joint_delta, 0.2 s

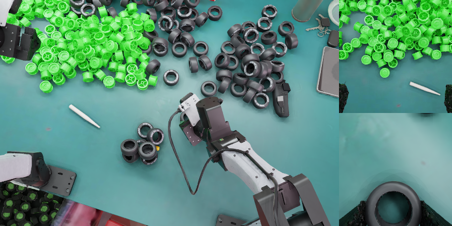R joints 39 92 38 1 -8 -13, 275 -64 22, 39 47 -79, 80 -60 3, 50. L joints 12 77 98 -84 6 11, 273 354 299, 46 0 -89, 0 -100 0, 94. Camera 9 -75 936, 28 8 -96, 27 -96 0

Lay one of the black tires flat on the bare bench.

R499509504494499499526
